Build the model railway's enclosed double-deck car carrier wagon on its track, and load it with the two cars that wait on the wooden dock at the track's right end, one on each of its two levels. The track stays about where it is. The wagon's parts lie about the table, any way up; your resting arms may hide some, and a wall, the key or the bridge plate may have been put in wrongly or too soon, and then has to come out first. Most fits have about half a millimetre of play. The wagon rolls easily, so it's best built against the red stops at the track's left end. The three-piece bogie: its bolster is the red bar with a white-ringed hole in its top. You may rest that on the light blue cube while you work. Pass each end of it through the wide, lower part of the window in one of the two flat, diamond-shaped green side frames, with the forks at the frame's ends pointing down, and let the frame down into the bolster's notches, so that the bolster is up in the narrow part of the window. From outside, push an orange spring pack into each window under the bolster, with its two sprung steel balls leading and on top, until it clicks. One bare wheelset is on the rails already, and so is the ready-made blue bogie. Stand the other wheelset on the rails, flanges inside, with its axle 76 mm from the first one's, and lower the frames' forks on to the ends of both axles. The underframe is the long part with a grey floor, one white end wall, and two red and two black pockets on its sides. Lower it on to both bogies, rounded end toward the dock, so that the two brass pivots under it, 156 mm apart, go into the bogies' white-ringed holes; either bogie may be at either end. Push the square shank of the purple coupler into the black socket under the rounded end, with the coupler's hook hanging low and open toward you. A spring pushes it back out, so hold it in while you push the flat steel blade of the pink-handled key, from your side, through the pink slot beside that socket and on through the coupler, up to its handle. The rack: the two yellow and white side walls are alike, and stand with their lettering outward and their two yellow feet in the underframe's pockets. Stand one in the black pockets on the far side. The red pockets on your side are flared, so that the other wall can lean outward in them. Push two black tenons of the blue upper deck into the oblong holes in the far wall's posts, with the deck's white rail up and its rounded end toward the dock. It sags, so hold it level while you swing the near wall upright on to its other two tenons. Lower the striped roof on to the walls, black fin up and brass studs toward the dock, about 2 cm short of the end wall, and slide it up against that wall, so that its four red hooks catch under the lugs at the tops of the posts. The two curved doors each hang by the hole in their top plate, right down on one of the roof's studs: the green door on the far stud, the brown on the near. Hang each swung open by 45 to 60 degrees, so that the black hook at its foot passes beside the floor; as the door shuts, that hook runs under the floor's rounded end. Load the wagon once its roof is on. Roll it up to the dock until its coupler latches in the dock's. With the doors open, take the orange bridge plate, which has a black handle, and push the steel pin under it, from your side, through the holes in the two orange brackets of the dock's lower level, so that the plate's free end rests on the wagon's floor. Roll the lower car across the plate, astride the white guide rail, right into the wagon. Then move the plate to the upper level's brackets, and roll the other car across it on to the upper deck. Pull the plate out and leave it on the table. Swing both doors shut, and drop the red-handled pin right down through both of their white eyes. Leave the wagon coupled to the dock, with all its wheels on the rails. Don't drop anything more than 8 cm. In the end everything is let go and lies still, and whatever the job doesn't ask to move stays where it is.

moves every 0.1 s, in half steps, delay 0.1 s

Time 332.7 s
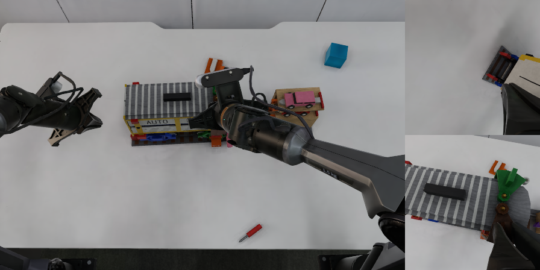C567 R510665338483582555597503525017 L437684338541587526566451557000

R513450501 L558530533479486461500
R516444537498498496530 L554526522487494475500
R520438570498496495530 L548524514491498484500
R529452610496486491517 L544520505494502492500
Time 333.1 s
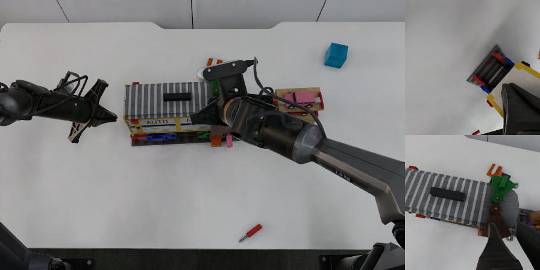C567 R512657339484582555597501526037 L444690344554581522551447568000

R538478630493476484500 L536516502498502495500
R544516634489458481500 L523510503
R548542628487446480500 L514506502
R547566611490432483500 L510506498
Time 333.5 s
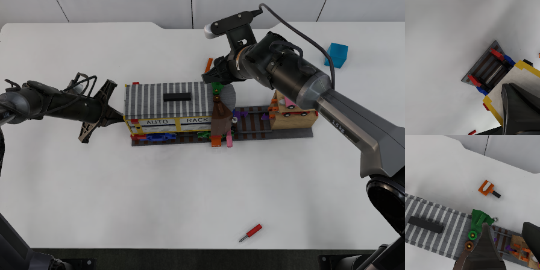C567 R517652358483585551593496537046 L448692345556580521550447568000

R542580595492426486500 L507504497
R537594580499422494500 L507504497
R531602570503420501500 L507504497
R523612562512424508500 L507504497
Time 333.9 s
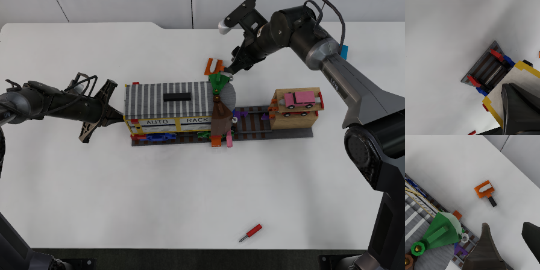C567 R525667376471589535567494574046 L448692345556580521550447568000

R517618558519430513500 L505502498
R507616551524446515500 L504500498
R500606550527460517500
R493582544524478514500
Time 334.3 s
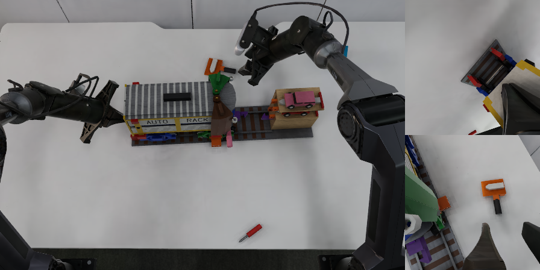C567 R529688383453584525535492593046 L449692345557580521550447568000

R488560536518488512500
R489532529512496508500
R493514523508500503500
R497504519505504502500
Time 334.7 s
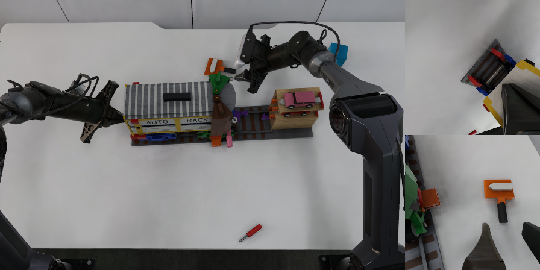C567 R526699386445580526527487595046 L449692345557580521550447568000

R500500515
R501500513
R500500511
R500500509
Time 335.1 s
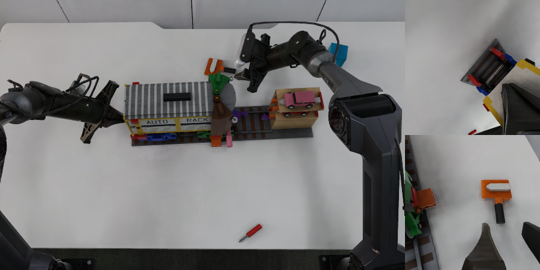C567 R526699387446579528528486595046 L449692344557580520550447568000

R500500509
R501500508
R501500506
hold
hold
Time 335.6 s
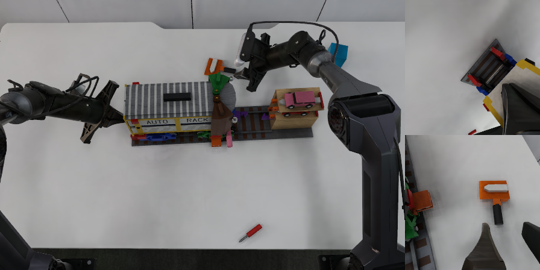C567 R526699388445579529529485595046 L449692344557580520550447568000

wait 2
R497508503
R492514506
R484522509
R480524509
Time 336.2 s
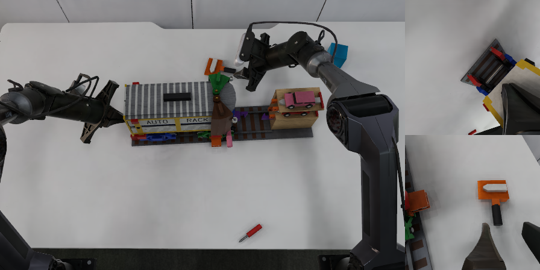C567 R526700389445579529529485594046 L449692345557580520550447568000

R483520505
R484516503
R486514504
R486514504
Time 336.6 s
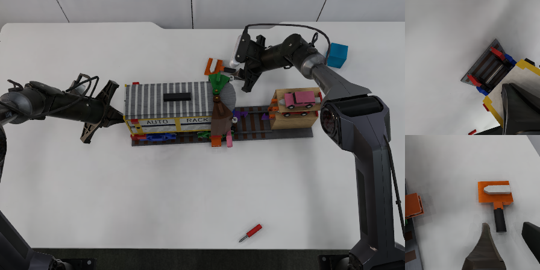C567 R524704391445578529530485594046 L449692345557580520550447568000

R488512503
R489514500
R490514502
R492512501
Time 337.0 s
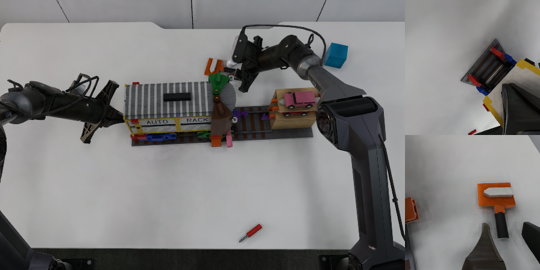C567 R522706392445578530530486594046 L449692345557580520550447568000

R493508499
R497504497
R498502496
hold
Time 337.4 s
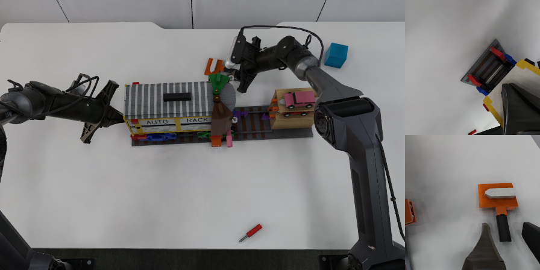C567 R521707392445578529530486594046 L449692345557580520550447568000

hold
hold
R499500498499500498460
R500500500500500500460
R500500500500500500469
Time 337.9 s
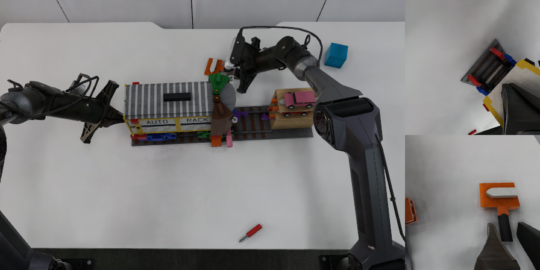C567 R521707391445579529529485594032 L449692345557580520550447568000

R500498500500500500488
R500500500500500500488
R500500500500500500488
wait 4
R500484500
R500470500
R503442497503502501490
R505416496
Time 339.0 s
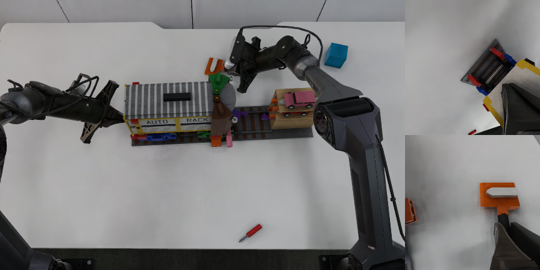C567 R521706392446579530530485594013 L449692345557580520550447568000

R510392489504508505490
R514382478502514505490
R522374460502524510490
R526370449502534514490
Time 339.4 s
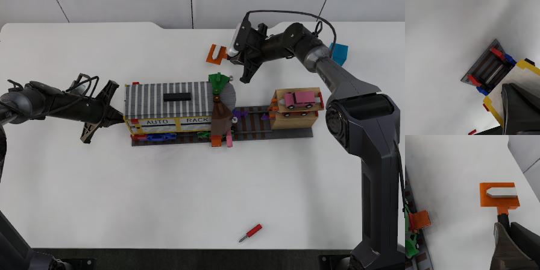C567 R523689390446577534535483592013 L449692345557580520550447568000

R532374433502550519490
R533378422502564525490
R539400406500574530490
R543418396500578535490
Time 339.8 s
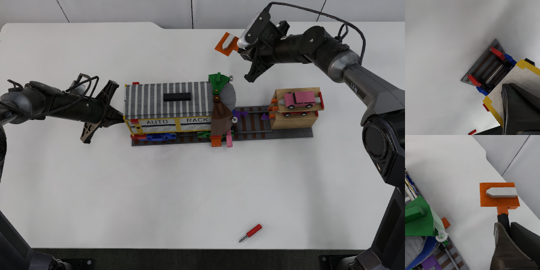C567 R528668378452572549560486579013 L449692345557580520550447568000

R550450366500586544490
R554474341500592550490
R547496355502578543490
R540508382501562537490
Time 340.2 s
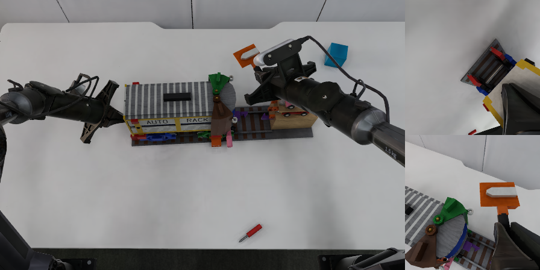C567 R535660354465564569590503543013 L449692345557580520550447568000

R535530391500548529490
R533554382497542523490
R537584385492536512490
R537600396489530500490
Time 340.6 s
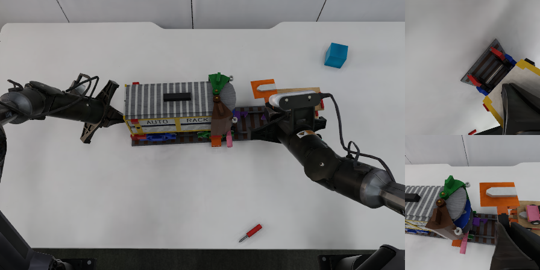C567 R539666333476561576597517518013 L449692345557580520550447568000

R534604419488520488490
R531608436486514478490
R527594457485508476490
R523576472486506478490
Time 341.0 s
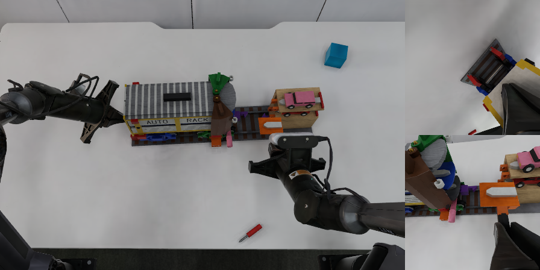C567 R543683319487568573599512507013 L449692345557580520550447568000

R518546486491504484490
R514522492496502491490
R510508498
R511504500
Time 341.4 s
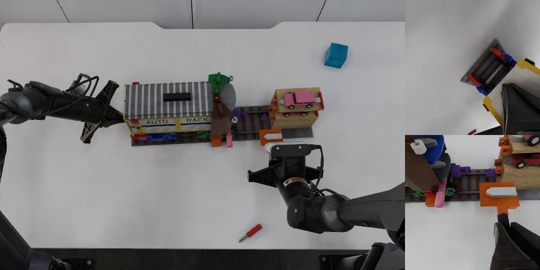C567 R545690316493572569600505505013 L449692345557580520550447568000

R509504500
R509504500
R508502499
R506502499
